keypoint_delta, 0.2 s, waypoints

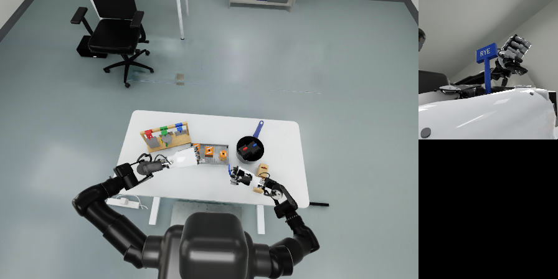R 120 950 264, -75 -66 -2, -40 42 82, 6, tips -54 123 195, -56 169 188, -63 128 153, -84 130 144, -104 131 134. L -31 907 323, 56 83 5, 83 -56 2, 29, tips 38 125 192, 44 182 195, 56 130 159, 76 134 150, 96 137 141. Camera 1147, 2 90 43, 100 -2 0

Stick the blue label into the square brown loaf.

R499493508487517489493511479t500500500 L509500491498502498506498498t500500500i500500500
